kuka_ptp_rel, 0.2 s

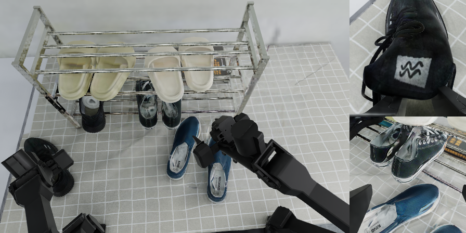R joints 44 62 57 -27 7 5, 261 -68 239, 69 50 -52, 59 -81 0, 86. L joints 41 60 28 -22 1 1, 207 473 74, 45 38 -81, 64 -77 0, 21. Camera -20 37 864, 47 -2 -88, -4 -100 0

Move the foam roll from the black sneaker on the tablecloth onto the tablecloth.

R: GRIP(86.0)
L: PTP_REL {A1 -0.04, A2 0.80, A3 -0.15, A4 0.99, A5 0.00, A6 0.00}
L: GRIP(21.6)
